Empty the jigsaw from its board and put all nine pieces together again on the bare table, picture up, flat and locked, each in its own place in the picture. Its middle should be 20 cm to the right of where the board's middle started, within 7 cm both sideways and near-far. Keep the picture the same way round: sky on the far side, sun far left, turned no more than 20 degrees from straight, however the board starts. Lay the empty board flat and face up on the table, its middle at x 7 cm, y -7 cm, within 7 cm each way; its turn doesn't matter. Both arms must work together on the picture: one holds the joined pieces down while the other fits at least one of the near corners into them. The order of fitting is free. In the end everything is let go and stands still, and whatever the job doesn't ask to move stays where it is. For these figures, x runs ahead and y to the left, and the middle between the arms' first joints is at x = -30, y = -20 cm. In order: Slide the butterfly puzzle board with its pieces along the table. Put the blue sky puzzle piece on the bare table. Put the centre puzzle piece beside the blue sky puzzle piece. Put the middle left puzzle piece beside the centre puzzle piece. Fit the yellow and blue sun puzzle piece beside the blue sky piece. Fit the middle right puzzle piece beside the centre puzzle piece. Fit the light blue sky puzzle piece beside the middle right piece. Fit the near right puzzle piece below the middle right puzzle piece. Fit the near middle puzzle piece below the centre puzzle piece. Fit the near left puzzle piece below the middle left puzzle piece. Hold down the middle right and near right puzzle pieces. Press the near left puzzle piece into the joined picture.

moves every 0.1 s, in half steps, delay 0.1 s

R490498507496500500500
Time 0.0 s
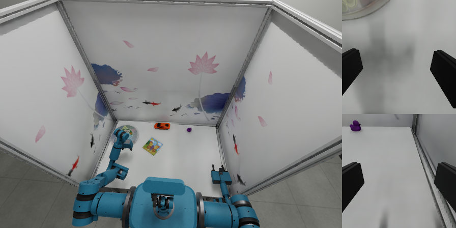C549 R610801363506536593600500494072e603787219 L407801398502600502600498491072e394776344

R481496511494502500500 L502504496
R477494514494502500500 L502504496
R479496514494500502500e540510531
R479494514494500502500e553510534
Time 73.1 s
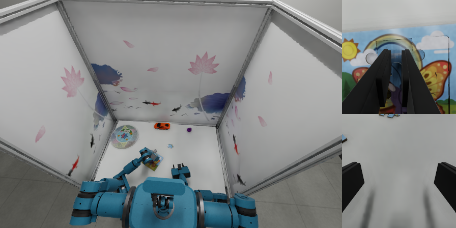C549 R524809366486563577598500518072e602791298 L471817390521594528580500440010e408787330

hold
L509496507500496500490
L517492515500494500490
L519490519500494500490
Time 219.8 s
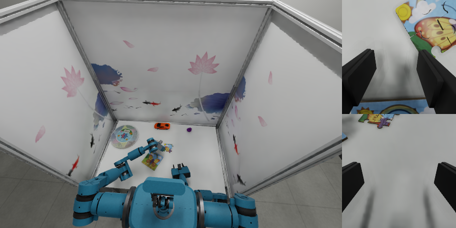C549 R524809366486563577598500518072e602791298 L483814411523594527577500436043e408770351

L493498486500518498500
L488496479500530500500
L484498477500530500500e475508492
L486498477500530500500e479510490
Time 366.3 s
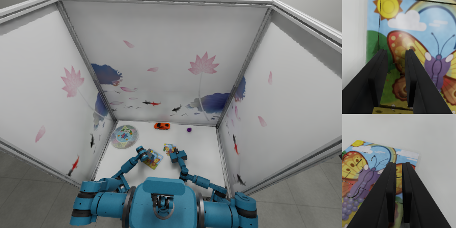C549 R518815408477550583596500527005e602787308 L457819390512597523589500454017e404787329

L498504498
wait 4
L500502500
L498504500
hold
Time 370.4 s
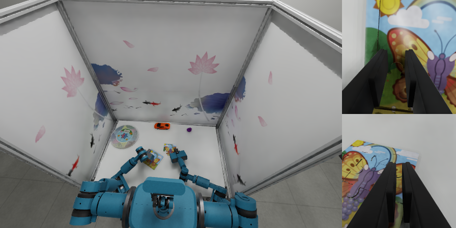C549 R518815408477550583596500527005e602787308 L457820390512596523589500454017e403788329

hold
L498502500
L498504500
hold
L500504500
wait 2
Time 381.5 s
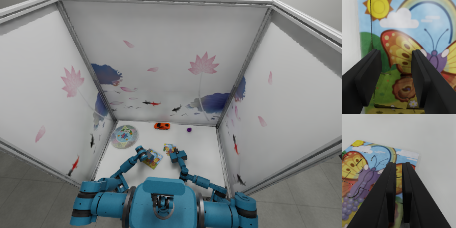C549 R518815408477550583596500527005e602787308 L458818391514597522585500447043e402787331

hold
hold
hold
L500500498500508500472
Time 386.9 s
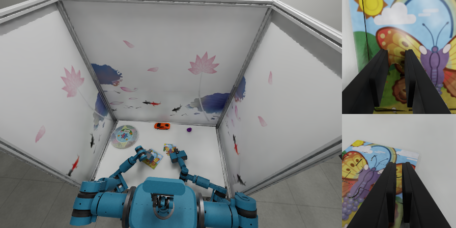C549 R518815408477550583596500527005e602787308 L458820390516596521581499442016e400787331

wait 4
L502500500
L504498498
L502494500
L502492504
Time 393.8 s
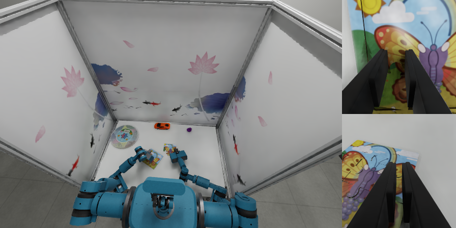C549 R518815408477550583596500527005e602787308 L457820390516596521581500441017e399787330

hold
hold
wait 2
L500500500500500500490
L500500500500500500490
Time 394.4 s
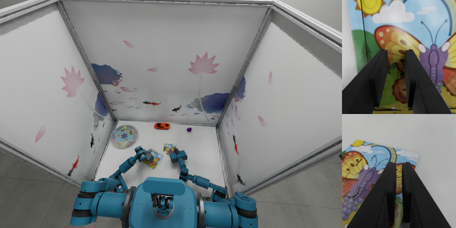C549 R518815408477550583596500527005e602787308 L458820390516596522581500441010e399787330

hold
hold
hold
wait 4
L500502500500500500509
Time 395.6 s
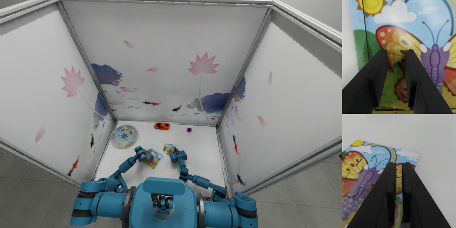C549 R518815408477550583596500527005e602787308 L457820390516596521581500442018e399787330

hold
L502494500
L504486500
L508484499502500500525
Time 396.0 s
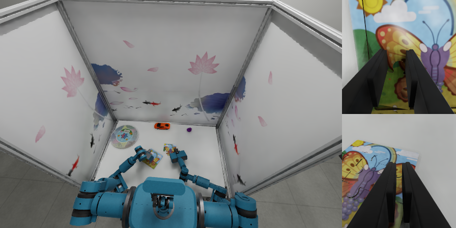C549 R518815408477550583596500527005e602787308 L457820390515597521581500442018e400787331

L510488499502500500525
L506494500500500500513
hold
hold
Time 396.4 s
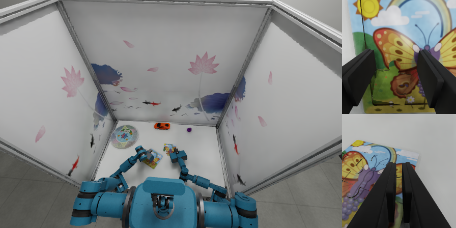C549 R518815408477550583596500527005e602787308 L458818390515597521581500441043e401786331

hold
L500500502500504500472
L500502502500506500472
L498504502500508500484
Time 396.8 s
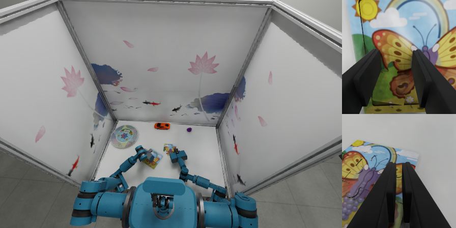C549 R518815408477550583596500527005e602787308 L459818390516597521580500440020e401786332

L500504502500508500500
L498504502
L498504500
L498504500
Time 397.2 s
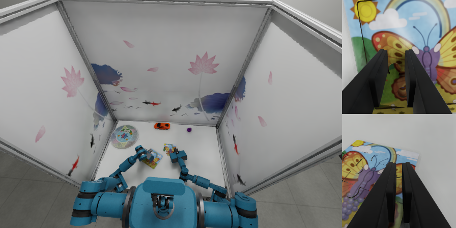C549 R518815408477550583596500527005e602787308 L459818390516596521578500437017e400786332

L498504500
hold
hold
hold
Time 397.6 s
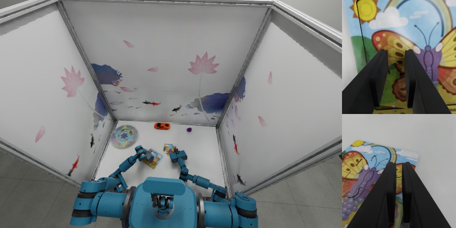C549 R518815408477550583596500527005e602787308 L458819390516596521578500437017e399786332

hold
L500502500
L498504500
L498504500
L498504500
L500504498
L500504498
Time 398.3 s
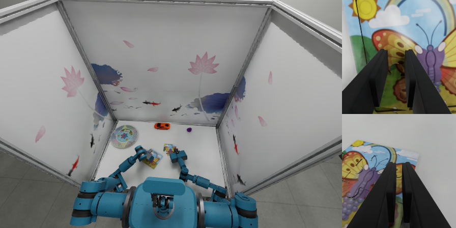C549 R518815408477550583596500527005e602787308 L458820390517596520578500437017e399786331

L500504500
hold
hold
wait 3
L500502500500500500491
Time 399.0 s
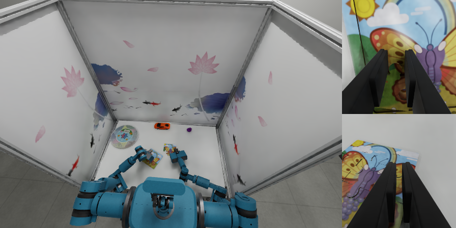C549 R518815408477550583596500527005e602787308 L458820390517596521578500437014e399786331

L500502500500500500491
L500500498
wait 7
L502498502
L504496502
L502492502
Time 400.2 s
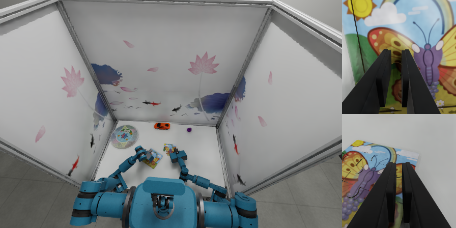C549 R518815408477550583596500527005e602787308 L458820390517596520578500437010e399786331

L500490502
L502492500
L502492500
L500496502
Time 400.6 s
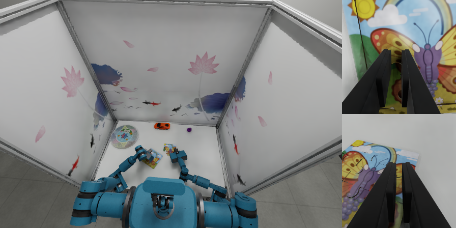C549 R518815408477550583596500527005e602787308 L458819390516597520578500437010e399786332

hold
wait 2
R500512500 L500496500
R502522502 L500494500
R502514502 L510496505500494500500
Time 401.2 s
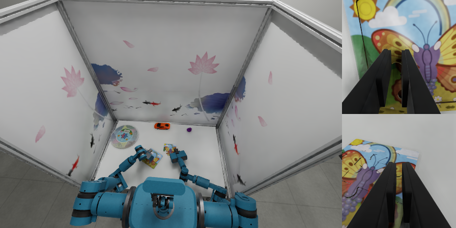C549 R519817408476550583596500527005e602787308 L458818390516597520578500437010e400785333

R500506500 L521500510500488500500
L523500510500488500500
R498502498 L519500511500490500500
L517500509500492500500
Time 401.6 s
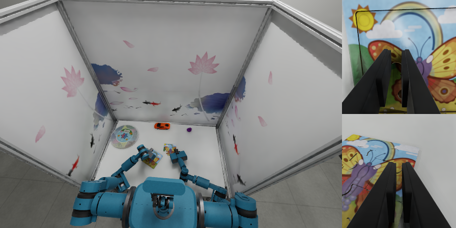C549 R519818408477550584596500527005e602787308 L462818392514597522583500445010e405785333

L515500507500492500500
R498502500 L512498505500494498500
L512500505500494500500
L511500507500492500500
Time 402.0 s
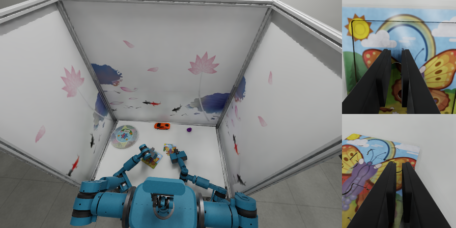C549 R519818408477550583596500527005e601787308 L465818394513597522586500449010e408785334

L510500505500494500500
R500502500 L508500503500496500500
L508500503500496500500e497494510
L508500505500494500500e495492512
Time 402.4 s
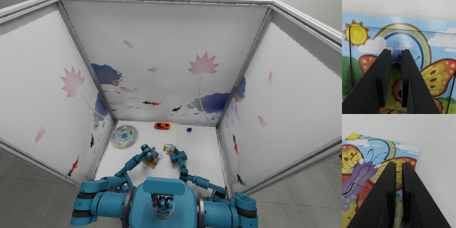C549 R519819408477550584596500527005e601787308 L467818394513596523588499453010e410784334

L506500506
R500502500 L504500504500498500500
L504500502
L506500502500496500500
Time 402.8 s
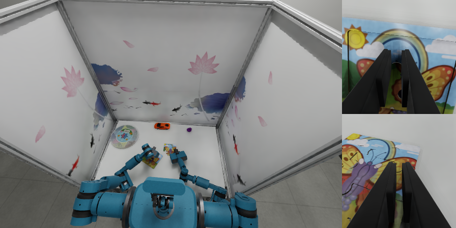C549 R519819408477550584596500527005e601787308 L468818395512597523589500455010e410783336

L504498504
L504500502e493494511
R500502500 L504500502500498500500e491494511
L502500504
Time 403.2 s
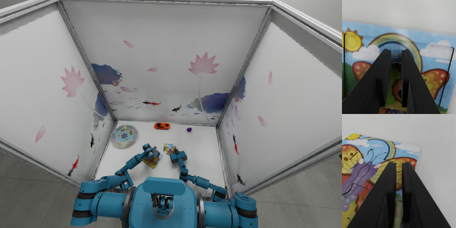C549 R519819408477550584596500527005e601787308 L469818396512597523590500457010e411782337

L504500504500496500500
L504500502
L504500502
L504500502500498500500
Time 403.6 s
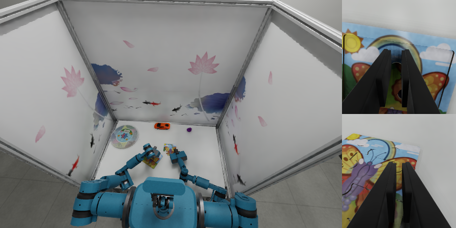C549 R519819408477550584596500527005e601787308 L470818396511597523591500458010e411782337

L504500502
L504500504500496500500e495494508
Le495494508
hold
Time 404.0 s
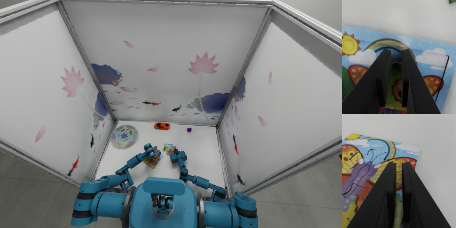C549 R519819408477550584596500527005e601787308 L471817397511597524592499460010e412781338

hold
hold
L510500505500494500500
L519500511500490500500
L521498510500490500500
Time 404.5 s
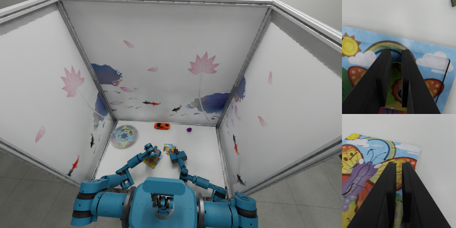C549 R519819408477550584596500527005e601787308 L473818398510597524593500464010e414780339

L519498509500490500500
L517500509500490500500
L515500509500490500500e507490512
L512498505500494500500e501490514
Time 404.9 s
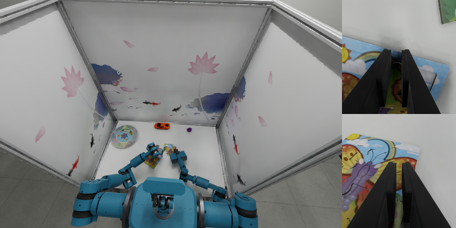C549 R519819408477550584596500527005e601787308 L477818400508597525596499472010e418779340

L510498505502496500500
L510500505502494500500
L510500505500494500500
L510500505500494500500
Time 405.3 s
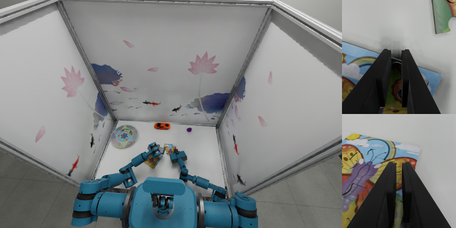C549 R519819408477550584596500527005e601787308 L478818401507597525597500475010e419777341

L508500505500494500500e501490512
L508500503e497488514
L506498504500496500500
L506498504
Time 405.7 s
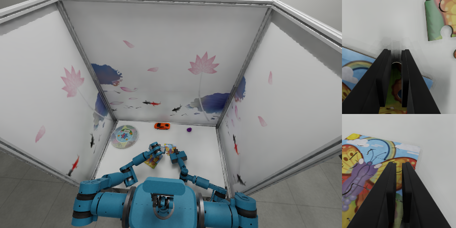C549 R519819408477550584596500527005e601787308 L480818402506597526598500479010e420776343

L506500504500498500500
L504500502
L504500502500496500500
L504500502
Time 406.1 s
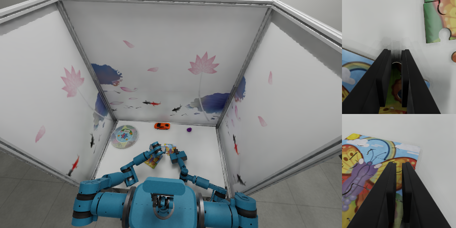C549 R519819408477550584596500527005e601787308 L481818402505597526598500481010e421775343

L504500502e497492510
L504500504500498500500e495492512
L502500504
L504498502500496500500
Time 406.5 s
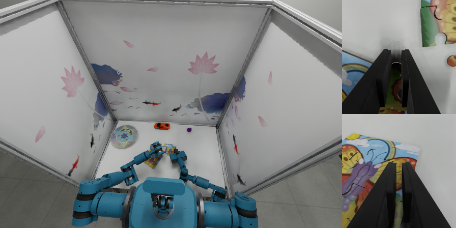C549 R519819408477550584596500527005e601787308 L482818403505596526598500483010e422774344

L506498502
L506500502
L504500504500498500500
L504500502
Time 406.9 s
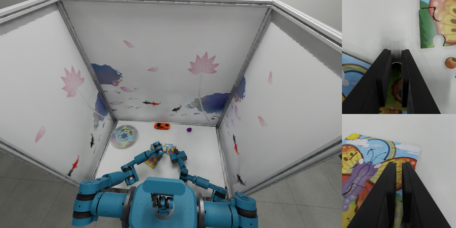C549 R519819408477550584596500527005e601787308 L483818403504597526599500485010e423774345

hold
hold
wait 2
L510500505500492500500
L519500511500486500500
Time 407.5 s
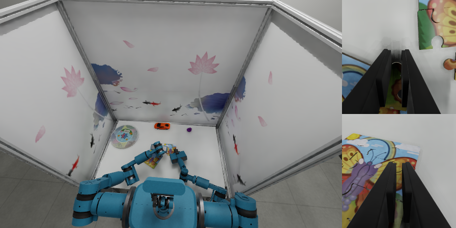C549 R519819408477550584596500527005e601787308 L484818404503597526599500488010e425773345

L521500510500488500500
L519500509500490500500
L517500507500490500500
L515500507500492500500e507484515
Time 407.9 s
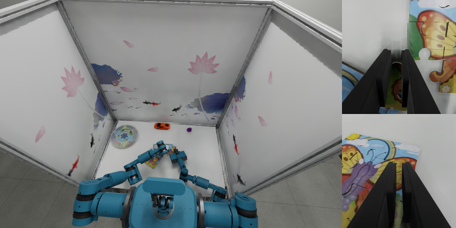C549 R519819408477550584596500527005e601787308 L488818406501597526600500497010e429771346

L512498505500494500500e499484518
L508498505502496500500
L510500505500494500500
L510502505500494500500
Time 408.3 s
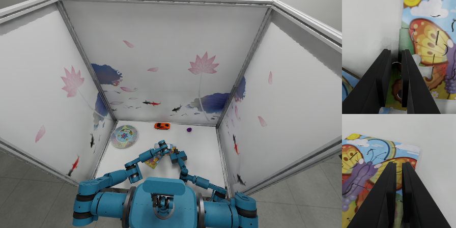C549 R519819408477550584596500527005e601787308 L490818407500597526600500501010e431768347

L510498505500496500500
L508500503500496500500
L508500503500496500500e501488512
L506500504500496500500e499486514
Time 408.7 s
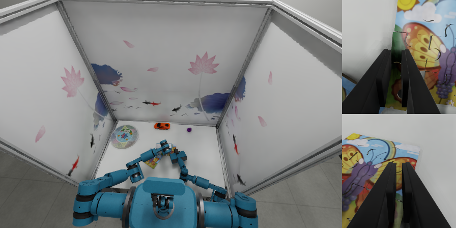C549 R519819408477550584596500527005e601787308 L493818407499597526600499505010e433767348

L504498506500496500500
L504500502
L504500502500498500500
L504500504500496500500
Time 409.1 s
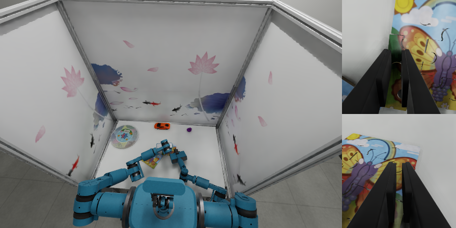C549 R519819408477550584596500527005e601787308 L493818408498597526600500507010e434765349

L506500502
L504500502
L504500502500498500500
L504500502500496500500
